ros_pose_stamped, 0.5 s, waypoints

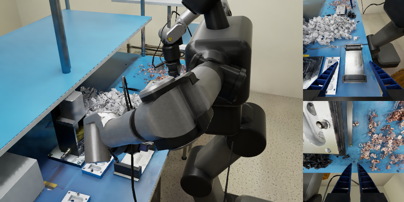R 202 -366 31, -21 0 -98, 0 -100 0, 16. L 238 240 111, -5 -74 -67, -100 7 0, 102. Camera -49 917 755, 26 -81 -54, -95 -30 0
right_pose: {position: {x: 0.2015, y: -0.3663, z: 0.0308}, orientation: {x: -0.994, y: 0.000, z: 0.105, w: 0.002}}
right_gripper: {position: 0.0163}
left_pose: {position: {x: 0.2379, y: 0.2397, z: 0.1113}, orientation: {x: 0.621, y: -0.669, z: 0.279, w: 0.298}}
left_gripper: {position: 0.1019}

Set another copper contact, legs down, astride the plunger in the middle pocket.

right_pose: {position: {x: 0.2030, y: -0.3636, z: 0.0120}, orientation: {x: -0.995, y: -0.001, z: 0.104, w: 0.002}}
right_gripper: {position: 0.0159}
left_pose: {position: {x: 0.2378, y: 0.2395, z: 0.1113}, orientation: {x: 0.621, y: -0.669, z: 0.279, w: 0.298}}
left_gripper: {position: 0.1021}
